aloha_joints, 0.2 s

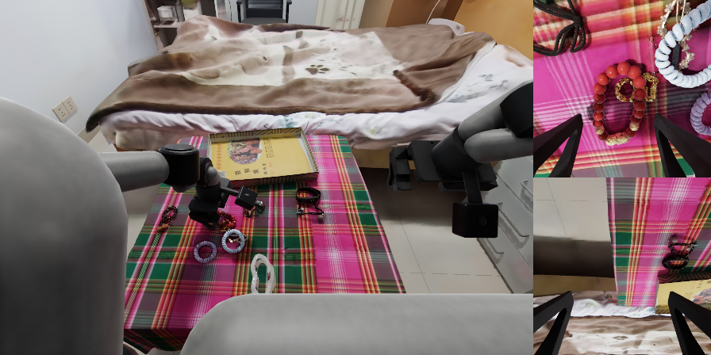R joints 49 97 99 -141 18 -51 -89, 348 -200 216, 32 -1 -95, 2 100 -1, 89. L joints -51 62 -72 -117 -14 35 -62, 424 195 19, 0 -1 -100, -98 20 0, 67. Torso joints 320. Base. Camera 64 62 528, 70 1 -72, 0 -100 -1
[-0.891, 1.074, -1.253, -2.042, -0.252, 0.606, -1.077, 0.74, 0.861, 1.701, 1.724, -2.454, 0.309, -0.896, -1.554, 0.99, 0.320, 0.000, 0.000, 0.000]

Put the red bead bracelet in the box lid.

[-0.886, 1.070, -1.253, -2.038, -0.255, 0.606, -1.073, 0.75, 0.861, 1.701, 1.724, -2.454, 0.309, -0.896, -1.554, 0.99, 0.320, 0.000, 0.000, 0.000]
